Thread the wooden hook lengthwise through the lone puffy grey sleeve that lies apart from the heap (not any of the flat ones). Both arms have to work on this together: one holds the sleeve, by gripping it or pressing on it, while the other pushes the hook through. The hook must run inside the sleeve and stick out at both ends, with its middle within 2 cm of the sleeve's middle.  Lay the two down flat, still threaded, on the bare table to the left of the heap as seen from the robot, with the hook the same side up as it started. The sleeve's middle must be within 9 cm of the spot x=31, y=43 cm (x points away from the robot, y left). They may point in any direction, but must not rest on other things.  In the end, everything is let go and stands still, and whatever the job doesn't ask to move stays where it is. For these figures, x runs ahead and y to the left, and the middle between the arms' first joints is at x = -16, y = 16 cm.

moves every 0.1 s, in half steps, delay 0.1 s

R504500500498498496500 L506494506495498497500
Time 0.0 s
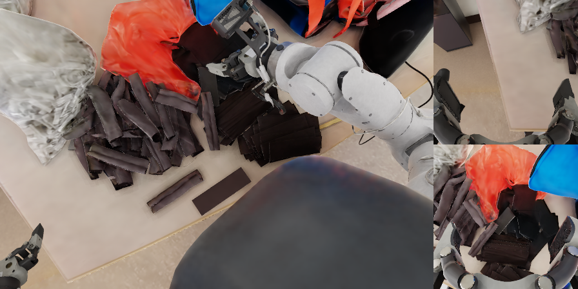C576 R505678346440558555567499574121e605687297 L394707252468559574591498542121e478699172

R510500499492496493500 L513488510489496491500
R521494500489494487500e520454542 L525470524482496487500
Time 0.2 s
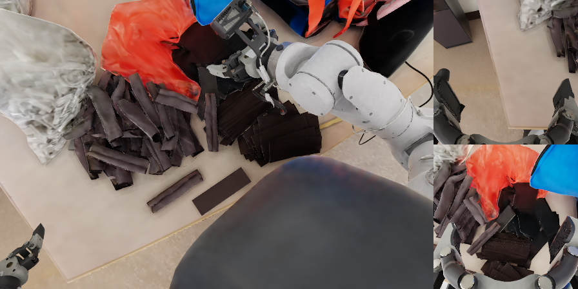C576 R506679345440561552565500576121e605685299 L395707252469564570590496544121e477699173

R527492502488492481500e526436555 L532460533476494481500e426486515
R535492507488492477495 L534452536474492480500e348444434
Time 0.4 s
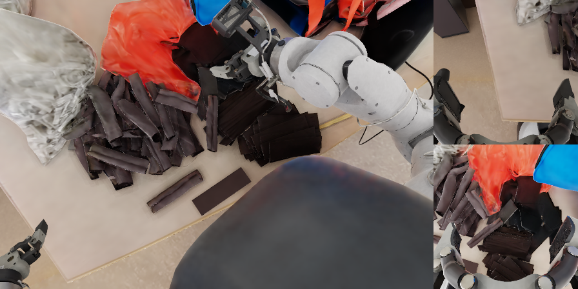C576 R508678344442568546563501578121e607681303 L399704255472572564588492547121e469697173

R536494505485492478495 L535456532473492479500
R536492505487490479495e543404546 L532468521467492481494e299352420
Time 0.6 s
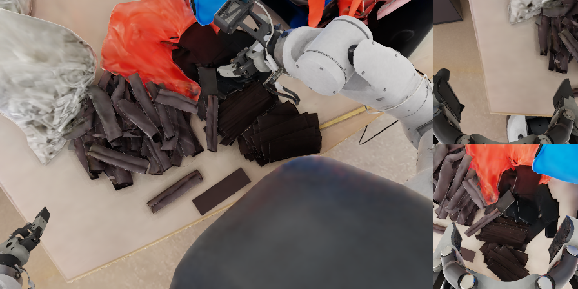C576 R511679343446575539559501580117e610673308 L403699259477579557585487552121e452689167

R542492508488490477500e544398540 L528470516467492481494e333340469
R545494510489490475500 L523470516472488481494
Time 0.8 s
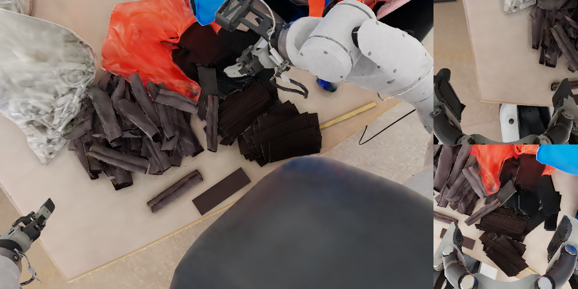C576 R515678343450581532556502583115e614664312 L407696261483586547581485556116e435674162

R544496507491490476500 L522468518474486480500
R545496506490488478494 L526468520475486479500e429374542
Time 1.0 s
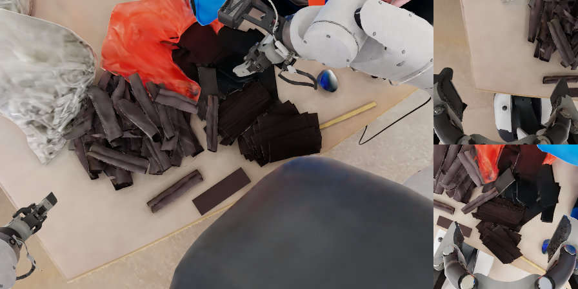C576 R519679343456586526552501585115e616656314 L411694263489592538577484562114e425661165

R548498505490488478494 L522468518477484480500
R554498506493488477492 L520470517479480481495
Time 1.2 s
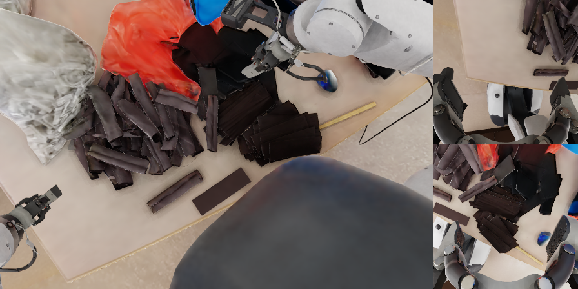C576 R523679342462590519547501588110e619649315 L414691265495595530572483568114e420650169

R556500503493486477495 L526474515479480476495
R561502503493484480493 L527478513481480477494
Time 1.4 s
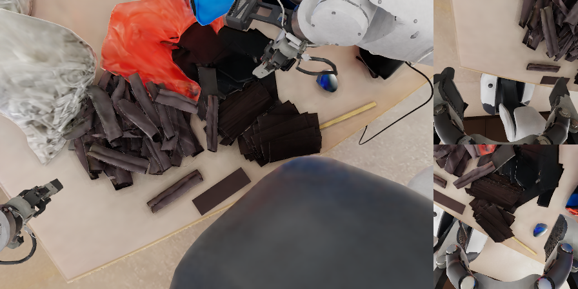C576 R528680341469594514542501591106e621643315 L417689266502597523564481574110e417642174

R564502505495482481500 L528482512480478479500
R571508502496480484493 L531490511482476480494
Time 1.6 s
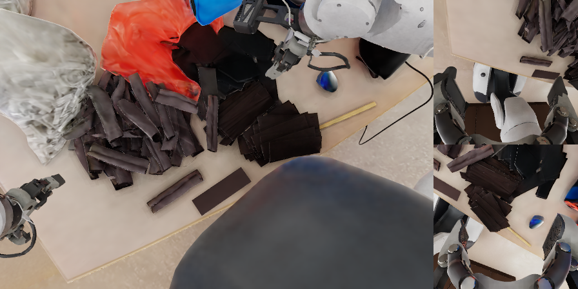C576 R534681341474596509535500594102e624637313 L421687267510598516557481580107e416634178

R576510501496478486495 L529494510483474481500
R549504503500488493500 L508496498487476490500e517354526
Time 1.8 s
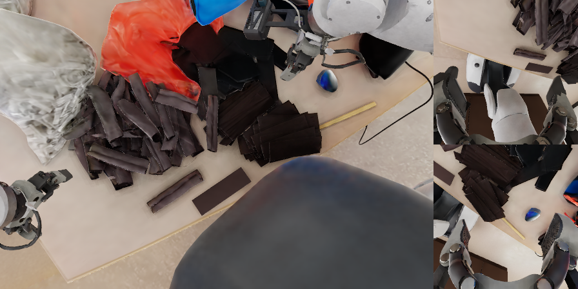C576 R542683341479598505526500597098e627634311 L426687269516598513553480582103e416624182

R544504500500488496493 L504500493484468491500e525372529
R556512496501480498494 L509504493484466491500e529396533
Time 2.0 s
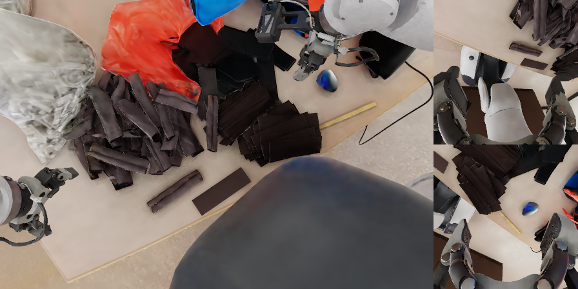C576 R545683341480598505521500598095e630634308 L428687269520597511544482588103e418613184

R553514496499486497500 L507504495487476495500
R556520496499486497494 L515514495488478497493
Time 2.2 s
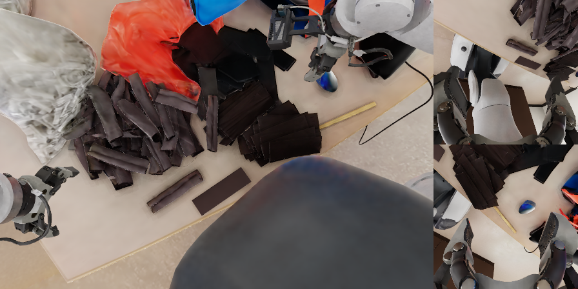C576 R551684341479598505516499599091e634635304 L429688268521597508535485593103e420605187

R563532491498480499494 L531524499490474494493
R555526493498486503500 L525522496492480498495
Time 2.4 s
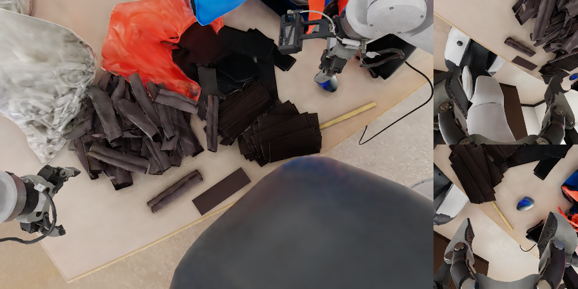C576 R556687340479598502507499600086e637635300 L433690269524597507525487596097e422602190

R554528495499488506494 L526526495493478500495
R560534493499482509495 L536534498493472500500e515478522
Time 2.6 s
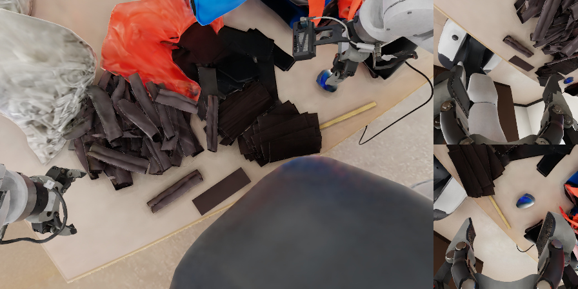C576 R561689339476597501502499600084e641636295 L435692269523597507517489598095e423599192

R552530494499488506500 L531530495493480500500e515478525
R552530494497490510495e527478446 L531536495493478505500
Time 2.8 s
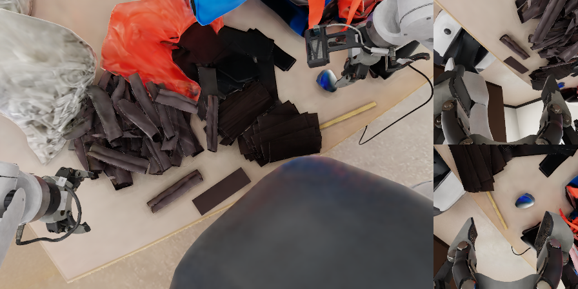C576 R566693339474596500496499600081e644635290 L439696269523597507508491599093e424597194

R555534493498482515495e527476442 L537544501493470508500
R554530495496490507500 L534534494494480503500
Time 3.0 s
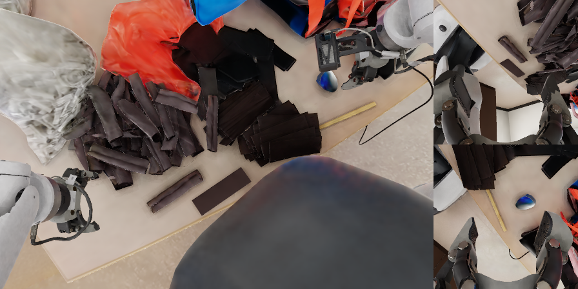C576 R570695338468595498488498599077e646634285 L442700269520598508497493600092e426596196

R550532494495492509495 L533536496491480507494e539466553
R551536493497484517500 L539546504493470512494e550464569
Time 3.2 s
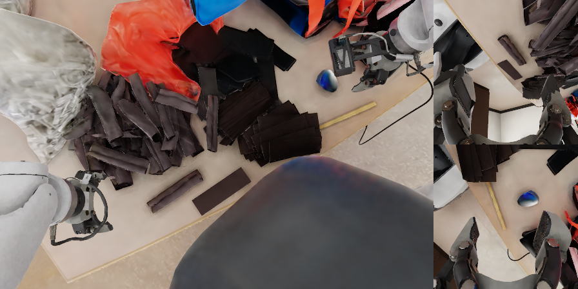C576 R574698338465594495484499599075e648632281 L445703270519598508489494599091e429594201

R541526496497492512500 L526534495492484509500
R552534486494484510500e467348513 L528534496492482509500
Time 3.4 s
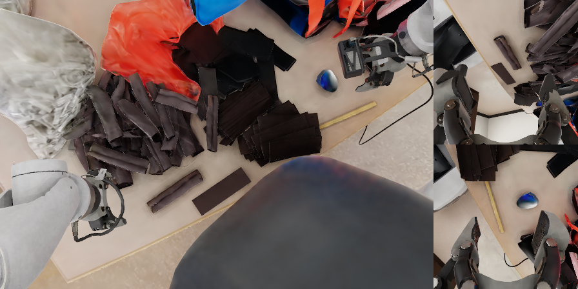C576 R577700339459591496483497599073e648625279 L449707270514599506482497598087e432592206

R567548481490478513500e461378528 L538546506493470512500
R558542481489482510500e463414527 L536536498491484507500
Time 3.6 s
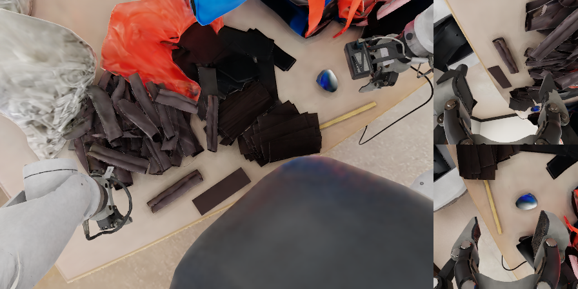C576 R580702339455589493479497598073e645616280 L452711271509599506471497596087e435592211

R563544479489480515493e478460526 L533536499492484509495
R563544484489482515493e488496525 L534540509493474512495
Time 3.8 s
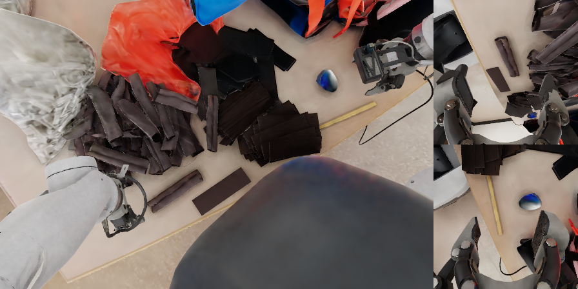C576 R584706337451587488472498596070e643611283 L454714271506600505465498594085e438592216

R548536489491488511495 L537536501493482508500e501536533
R531530495494492510495 L526528503494486506500e449580496
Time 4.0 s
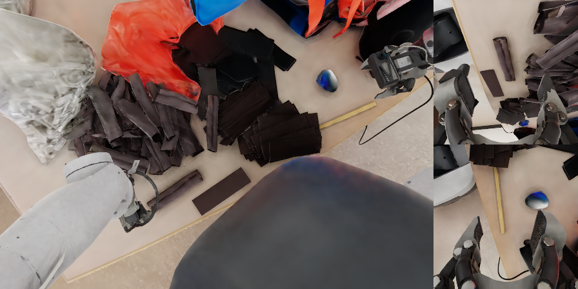C576 R590710336449584482467500595066e643611284 L457718271501600502458499591082e438596219

R522524499496492511500 L528524507495484504500
R522524499495494509500e482494531 L534524509497486501500
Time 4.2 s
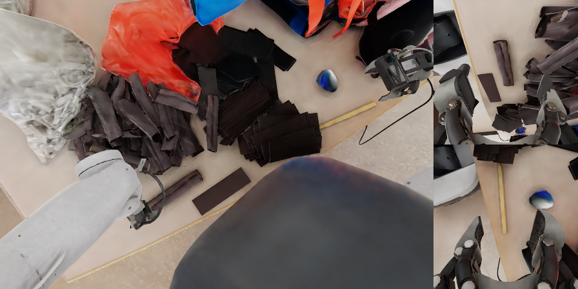C576 R592712335446581480464500593062e642613286 L459720272498600500453499588082e434603219

R517518498496496507500e479488532 L528520507497488501500
R520518493495496501500 L520516505496490502500e483560502
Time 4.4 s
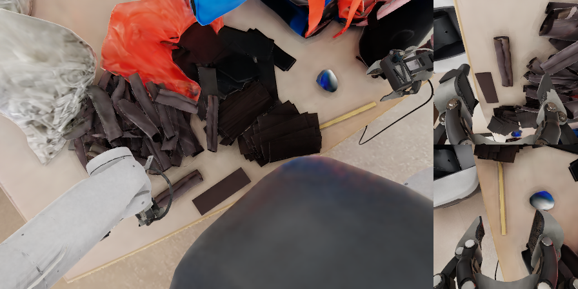C576 R594713336443579478463499593062e641612289 L461722273497600499450499586082e431610219

R512512495 L517512503497494501500e485548498
R505510499498496503500 L514510504500496500500
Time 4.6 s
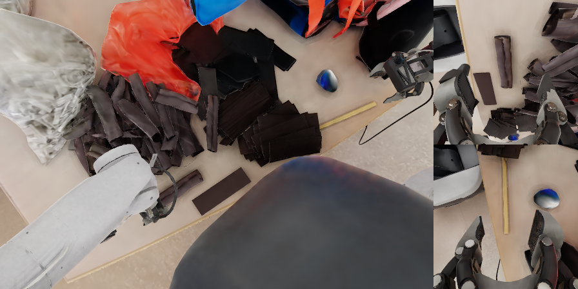C576 R595714335443579477462500593062e640612290 L463723273496600498448500585082e430615219

R508510498498496503500e486496520 L510510503499494502500
R510512499498498503500e485494521 L510510503498494503500e495538501
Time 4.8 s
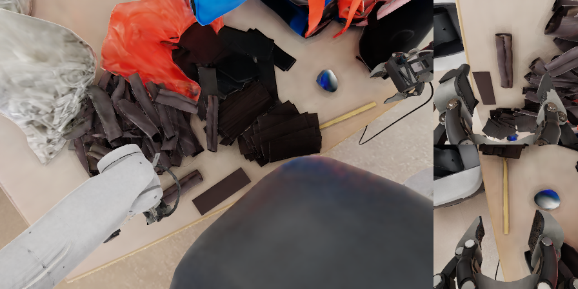C576 R595715335442578476461499592062e639612292 L464724273496600498446500584082e429618219

R511510497498496503500 L511510504498494503500e492550498
R511510497 L512510503498494499500
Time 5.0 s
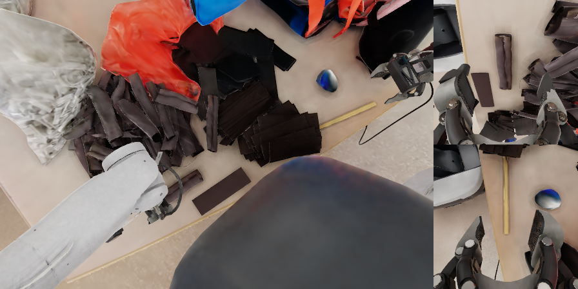C576 R597716335441577474460500591062e638612293 L464725274494600496444499583082e429621220

R504506498 L508506502
R501504498 Le498512499
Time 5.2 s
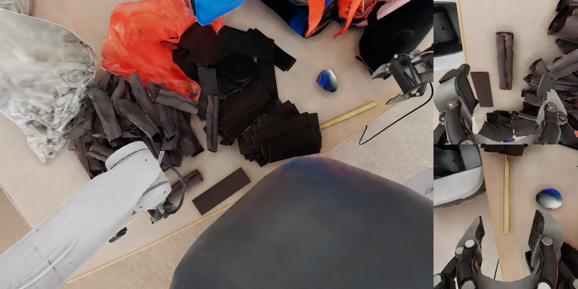C576 R597716335441577474459499591062e638613294 L465726274494600496443500582082e429623220

Le497510498
hold
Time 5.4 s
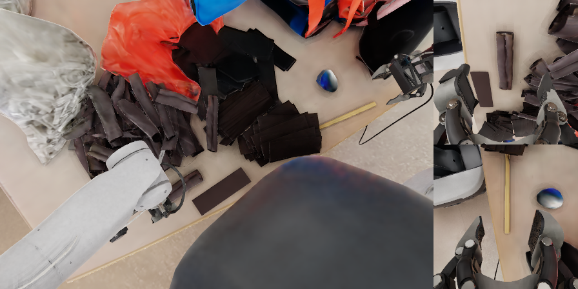C576 R597716335441577474459499591062e638613294 L466726274495600496443500582082e428624220

hold
hold
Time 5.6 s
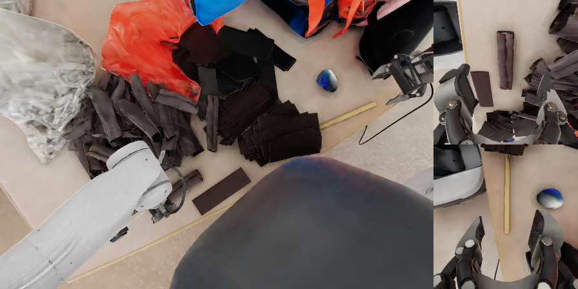C576 R597716335441577474459500591062e638613294 L466726274495600496443500582082e428625220

R508518502501500494490 L502510501501500498491
R515536506504500489490 L506522501502500497491
R515556506507500483479 L509534501502500497483e491554488
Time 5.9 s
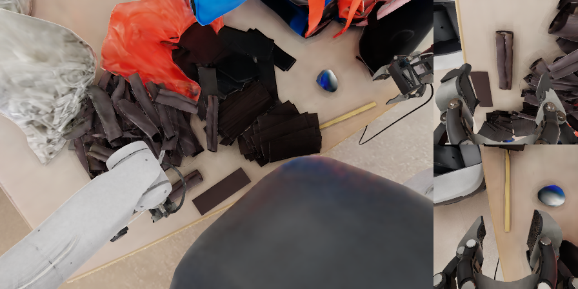C576 R599720336445580476459500591053e638614295 L466728274496600497443500582075e428627219

R517568507508500479484 L509542501503500495488e490568482
R511558502505500484490 L513540498502498492492
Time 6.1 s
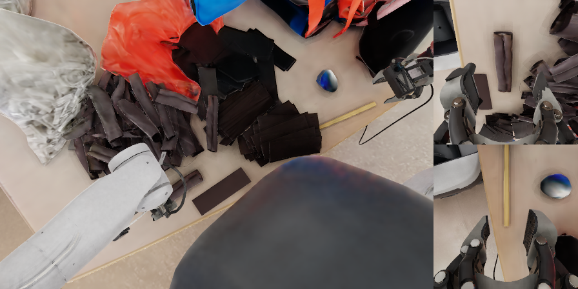C576 R601727337451585479459500591039e638616296 L466732275496600498444499583064e427631218

R504552500504500489491e492512518 L507534500501498494493
R504550500504500489493e490512517 L503528502502500497494
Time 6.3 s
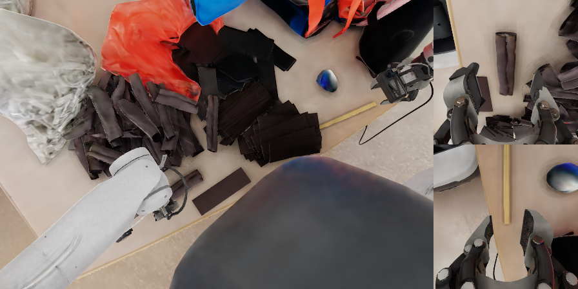C576 R602732338455587481460500592035e637617297 L467735275499600499443500582061e427635217

R505546496504500489500 L503526499e499544486
R501536498503500490500 L505522499501500498500e498546483
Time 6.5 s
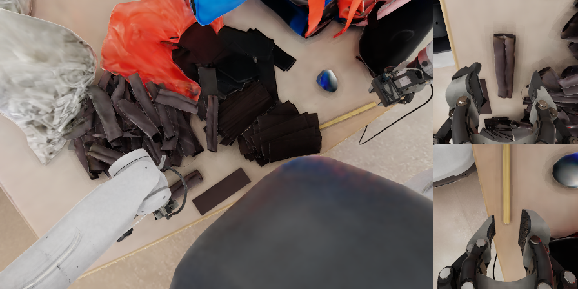C576 R603736338459589482460500592031e637619299 L467737275498600500444499583058e427638216

R499528497501500494500 L508520498
R497522498 L503514499
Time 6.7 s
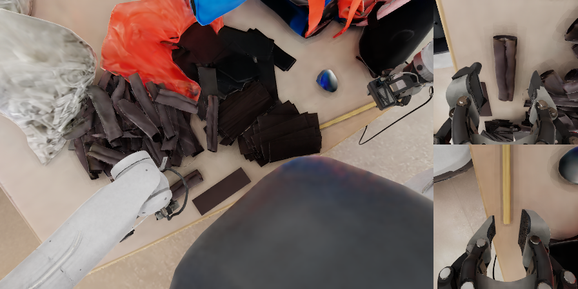C576 R603739337461591483460500592031e636620299 L467739274499600500443500582058e427642215

R498518499 L502510501
R501516498 L503510499e500520493
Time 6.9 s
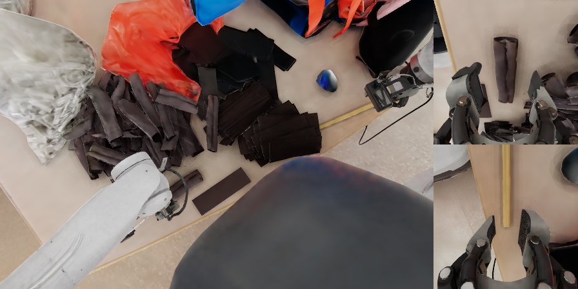C576 R602741338461590483460500592031e636621300 L467740275499600500443500582058e427643215

R501516498 L504510500e501522491
R501514498 L503510499
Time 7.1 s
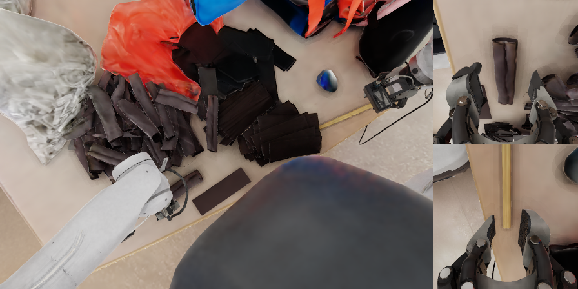C576 R602742338461590483460500592031e636622300 L467741275499600500443500582058e427644215

R501514498 L502508501
R503512499 L503506499
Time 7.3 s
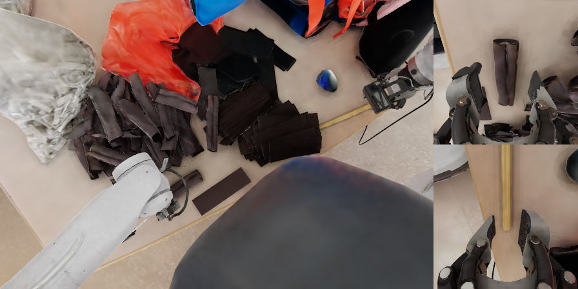C576 R602744337461590483460500592031e636623300 L467742275499600500443500582058e427645214

R502508501 L503504499
hold
